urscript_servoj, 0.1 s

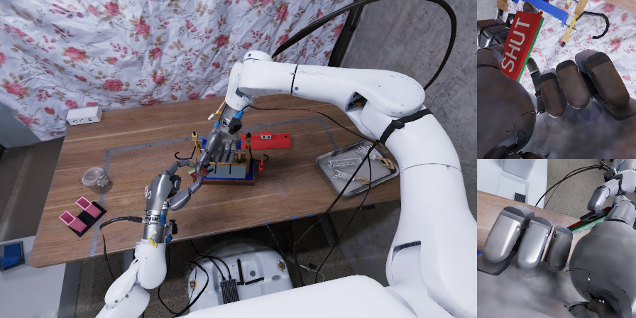R joints 42 -27 -98 -87 62 -57 52, 417 67 275, -83 42 -37, -33 16 93, 80, tips -55 -111 238, -60 -209 243, -20 -140 138, -1 -142 133, 16 -150 128. L joints 90 50 12 -134 16 -1 36, 420 94 282, 49 -80 -36, 87 44 21, 32, tips -86 140 213, -85 186 218, -43 153 124, -25 150 119, -9 162 112. Camera 41 38 878, 56 -10 -83, -18 -98 0
servoj([0.7307, -0.4628, -1.7068, -1.5119, 1.0744, -0.9982, 0.9135]) # right
rq_move(37) # right
set_thumb([-0.055, -0.111, 0.238]) # right
set_index([-0.060, -0.209, 0.243]) # right
set_middle([-0.020, -0.140, 0.138]) # right
set_ring([-0.001, -0.142, 0.133]) # right
set_little([0.016, -0.150, 0.128]) # right
servoj([1.5676, 0.8684, 0.2102, -2.3465, 0.2784, -0.0217, 0.6349]) # left
rq_move(167) # left
set_thumb([-0.086, 0.140, 0.213]) # left
set_index([-0.085, 0.186, 0.218]) # left
set_middle([-0.043, 0.153, 0.124]) # left
set_ring([-0.025, 0.150, 0.119]) # left
set_little([-0.009, 0.162, 0.112]) # left

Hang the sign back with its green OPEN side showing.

rq_move(93) # right
set_ring([-0.001, -0.141, 0.133]) # right
servoj([1.6291, 0.8931, 0.1506, -2.3619, 0.2535, -0.0420, 0.6414]) # left
rq_move(162) # left
set_thumb([-0.086, 0.141, 0.213]) # left
